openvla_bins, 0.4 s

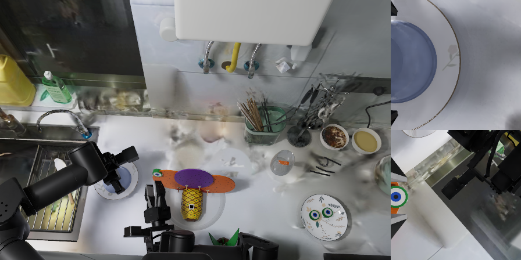R -145 197 1141, -16 -92 34, 67 -36 -65, 42. L -303 191 1274, 10 39 91, 46 80 -39, 107. Camera 1252, 2 -45 -89

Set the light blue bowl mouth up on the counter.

128 128 128 128 128 128 102 128 128 130 129 127 128 157
